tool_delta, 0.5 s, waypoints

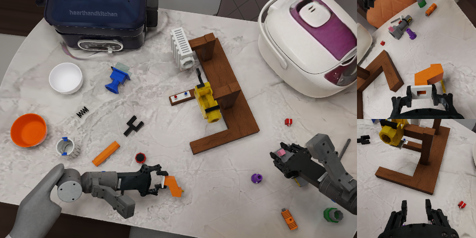R 271 752 150, -50 61 61, 76 -4 65, 33. L -50 866 90, 92 39 8, -15 51 -85, 34. Camera 949, 0 95 31, 100 0 0

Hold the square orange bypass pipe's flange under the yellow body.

R490394532546468475499 L567456570481505571466
